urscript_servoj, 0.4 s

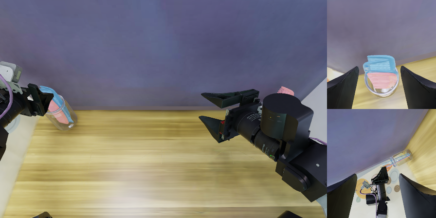R joints 31 54 46 -15 2 102, 281 -108 278, 80 44 -40, -44 -1 -90, 65. L joints 23 71 42 10 34 14, 378 377 207, 94 -21 -27, -23 -97 -6, 65. Camera 1 3 717, 53 0 -85, 0 -100 0
servoj([0.5404, 0.9444, 0.8048, -0.2683, 0.0375, 1.7841]) # right
rq_move(65) # right
servoj([0.4080, 1.2392, 0.7287, 0.1773, 0.5989, 0.2515]) # left
rq_move(65) # left

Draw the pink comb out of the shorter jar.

rq_move(68) # right
servoj([0.4860, 1.2070, 0.5644, 0.4263, 0.7312, 0.1961]) # left
rq_move(63) # left
